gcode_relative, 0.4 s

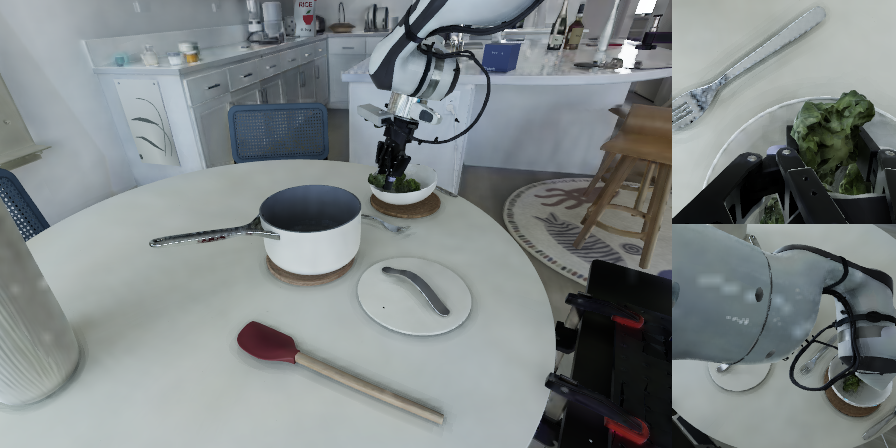R 664 -262 67, 15 23 -96, 79 -62 -3, 42. Camera 281 493 445, 50 -70 -51, -82 -57 -2

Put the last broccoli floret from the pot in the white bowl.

G91 G1 X0.2 Y0.7 Z0.0 A0.1 B-0.1 C0.2 S4.8
